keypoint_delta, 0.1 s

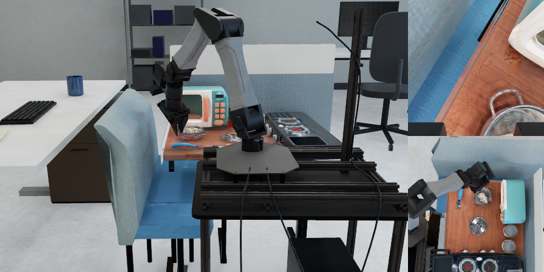R -92 418 1443, -8 86 50, 85 -20 48, 17. Camera 446, 0 29 96, 100 0 0

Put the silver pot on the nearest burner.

R500503502506499502498500497
